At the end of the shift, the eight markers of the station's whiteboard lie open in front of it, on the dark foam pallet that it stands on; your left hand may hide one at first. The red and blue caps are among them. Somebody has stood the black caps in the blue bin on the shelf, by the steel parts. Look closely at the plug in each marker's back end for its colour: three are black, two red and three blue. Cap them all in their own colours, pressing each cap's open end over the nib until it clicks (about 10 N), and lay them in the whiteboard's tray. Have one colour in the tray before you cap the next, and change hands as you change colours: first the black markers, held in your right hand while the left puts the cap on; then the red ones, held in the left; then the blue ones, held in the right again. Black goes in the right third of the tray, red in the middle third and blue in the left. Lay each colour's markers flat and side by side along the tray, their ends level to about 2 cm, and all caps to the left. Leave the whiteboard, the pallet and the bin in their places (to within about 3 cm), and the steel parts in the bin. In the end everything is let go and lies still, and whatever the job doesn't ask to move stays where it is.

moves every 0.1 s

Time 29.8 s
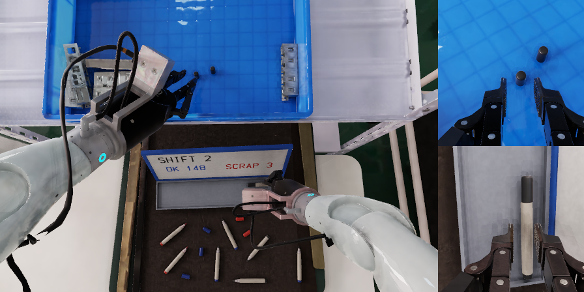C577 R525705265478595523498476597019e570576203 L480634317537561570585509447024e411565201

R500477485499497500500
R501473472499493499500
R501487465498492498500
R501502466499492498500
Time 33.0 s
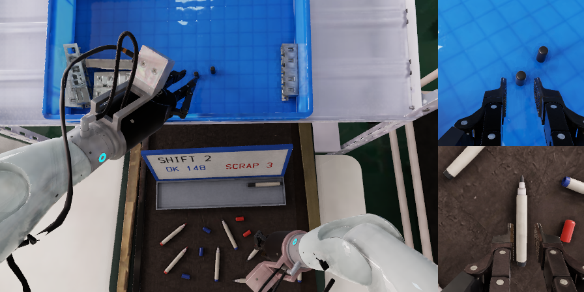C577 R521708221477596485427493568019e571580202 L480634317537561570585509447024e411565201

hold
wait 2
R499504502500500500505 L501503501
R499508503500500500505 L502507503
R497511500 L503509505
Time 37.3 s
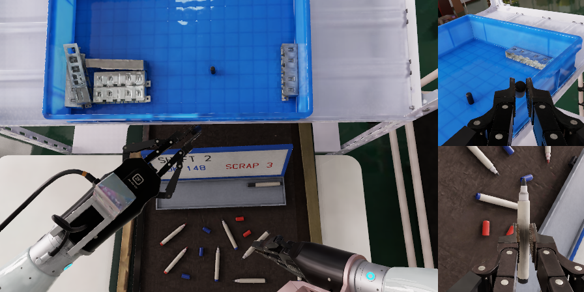C577 R515679228437577509449450570010e608577179 L486616281571507570567523429009e400604158

R498481505503503508491 L510508459507505496491
R499488503502502505491 L507507473503503497491
R499488502502502506491 L509506473503504496491
R498482504503502508491 L509501469508506497491
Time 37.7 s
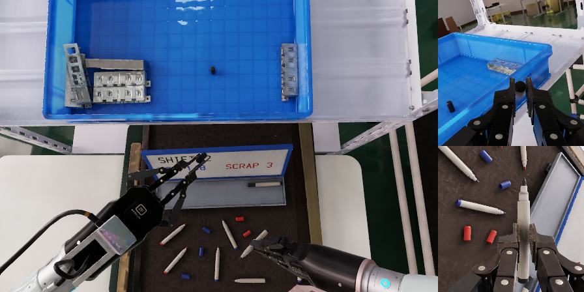C577 R513673230430570514455442568010e612579173 L489617269576498565563528428009e405611151

R499481505503503508491 L512504462508508496491
R499480505503503508491 L512503463507508495491
R498480504503503508491 L512502464508507495491
R498480504503503508491 L513501464508507495491
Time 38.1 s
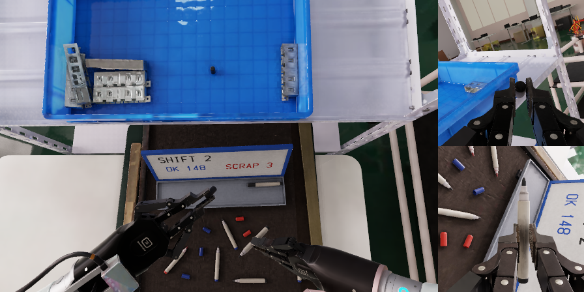C577 R513666232424562520464435567010e614580167 L493618256581487557558534426009e410615148

R498479504504503509491 L513501463508508495491
R498478505504503510491 L511500464508508495491
R499481504502503508491 L509498469507507496491
R497477505503504509491 L507496471507506497491
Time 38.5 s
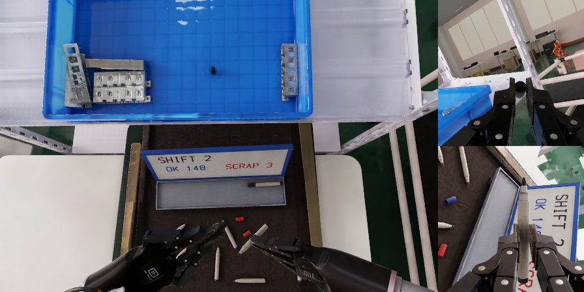C577 R512658234418551526475427564010e616583161 L497619241585477547552539424009e415617151

R496472506505504512491 L506496471507506498491
R496470506505504513491 L504497474505505499491
R497470506504504513491 L502497478504503501491
R496468505505503513491 L500498481503502502491e486494488
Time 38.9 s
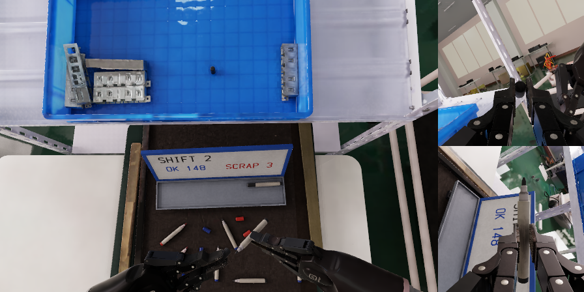C577 R510644237412532535493418557010e615588154 L498616230588471539548545425009e415617152

R497470505505503513491 L499499484502501503491e483492486
R498481503502502508491 L499504490500501503491
R499484502502502508491 L500503493501501503491
R500481502504502509491 L501502495501501503491
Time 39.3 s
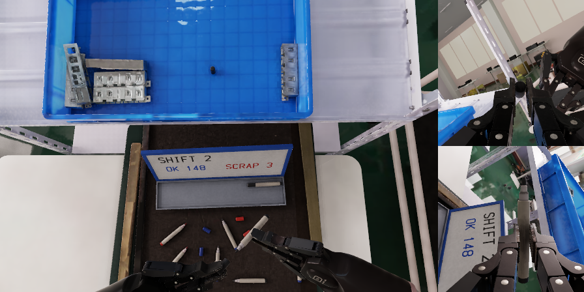C577 R510636239410520539504415553010e614593151 L498617227589473538546547425009e411615149

R500484501502502508491 L502502495501501503491
R500486501502501506491 L502503498500501503491
R501487501502501504491 L503503500500502503491e491494502
R501490500501501504491 L503502500500502503491e491493505
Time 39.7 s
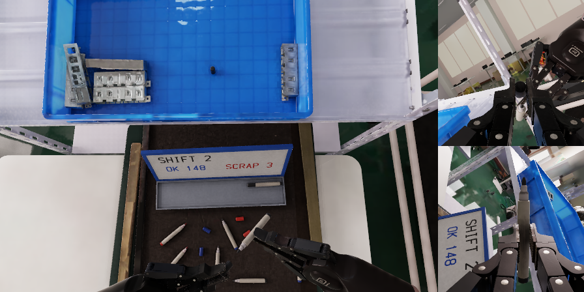C577 R510630240410510542513414549010e612596149 L499618226590476536543549424009e409614148

R500493499 L501501501
R500497500 L501501502501501502491
R499497500 L503502503501502502491
R499498499 L504503504
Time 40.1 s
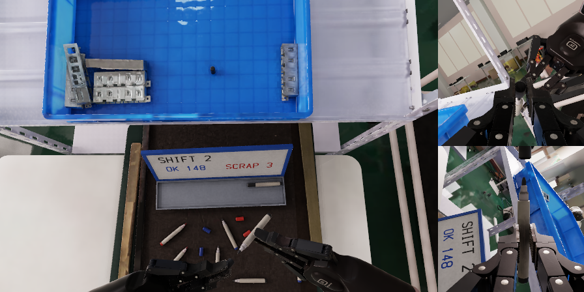C577 R510629240410509542515414549010e611596149 L500618227591478535541550424009e408613150

R500498500 L505502504
L505502502
L504502502e497497506
L502501501e496496505
